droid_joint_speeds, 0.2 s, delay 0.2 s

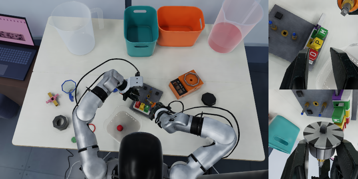R joints -113 -70 96 -37 -64 -39 43, 287 -69 143, 64 22 -74, -66 64 -39, 32. L joints -101 39 -87 37 -61 27 -70, 329 9 139, -15 -63 -76, -98 -1 20, 26. Camera -16 21 990, 41 1 -91, 5 -100 1

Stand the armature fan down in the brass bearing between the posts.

[0.00, 0.02, -0.01, 0.01, 0.02, -0.02, 0.01, 0.80, 0.24, 0.20, 0.22, -0.13, -0.48, 0.22, 0.19, 0.68]
